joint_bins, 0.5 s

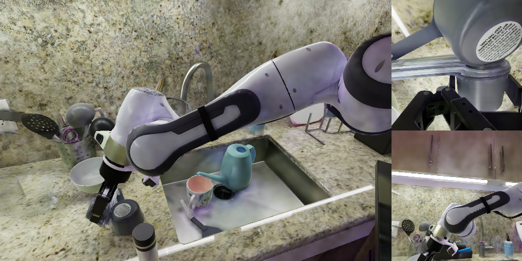R joints -17 76 45 -62 -29 143 -21, 815 203 82, 24 42 -87, -57 79 22, 62. Camera 377 427 592, 45 -72 -53, -84 -54 0

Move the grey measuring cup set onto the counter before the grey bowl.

129 133 127 131 128 131 126 62
